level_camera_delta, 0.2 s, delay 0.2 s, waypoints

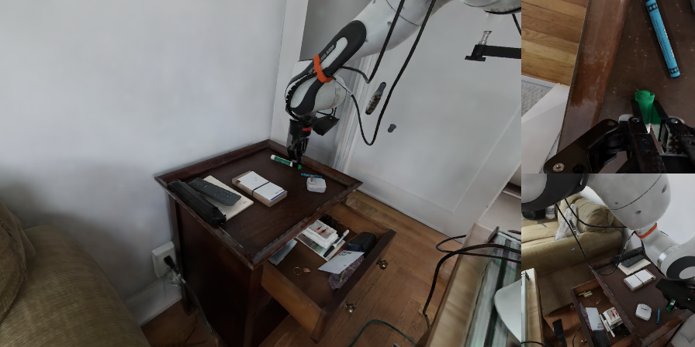R 168 429 798, 6 100 -3, -53 0 -85, 16. Camera 451, 4 52 86, 100 -9 0

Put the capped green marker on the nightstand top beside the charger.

R492499504500498502484
